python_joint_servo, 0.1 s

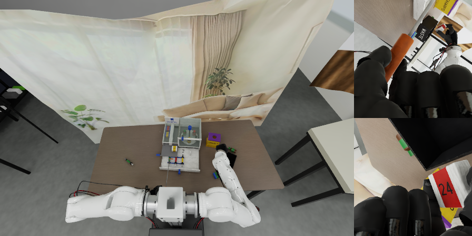R joints -99 -48 84 -111 -89 4 43, 438 -379 130, 4 -5 -100, -89 44 -6, 44, tips -33 -117 200, -7 -169 189, -18 -126 102, 0 -129 94, 5 -127 81. L joints 100 -16 -29 -119 120 22 42, 133 69 125, 26 -50 -83, 8 -84 53, 17, tips -16 147 188, -7 163 184, -16 121 101, -5 122 92, 9 124 83. Camera -127 -53 1317, 62 3 -78, 1 -100 -3
right.servo_j([-1.721, -0.836, 1.461, -1.939, -1.557, 0.063, 0.747])
right.gripper.move(0.044)
right.move_thumb(-0.033, -0.117, 0.200)
right.move_index(-0.007, -0.169, 0.189)
right.move_middle(-0.018, -0.126, 0.102)
right.move_ring(0.000, -0.129, 0.094)
right.move_little(0.005, -0.127, 0.081)
left.servo_j([1.743, -0.287, -0.501, -2.071, 2.089, 0.377, 0.726])
left.gripper.move(0.017)
left.move_thumb(-0.016, 0.147, 0.188)
left.move_index(-0.007, 0.163, 0.184)
left.move_middle(-0.016, 0.121, 0.101)
left.move_ring(-0.005, 0.122, 0.092)
left.move_little(0.009, 0.124, 0.083)

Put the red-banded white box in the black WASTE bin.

right.servo_j([-1.750, -0.861, 1.554, -1.914, -1.526, 0.133, 0.838])
right.gripper.move(0.000)
right.move_thumb(-0.034, -0.117, 0.200)
right.move_index(-0.007, -0.170, 0.189)
left.gripper.move(0.000)
left.move_thumb(-0.017, 0.147, 0.188)
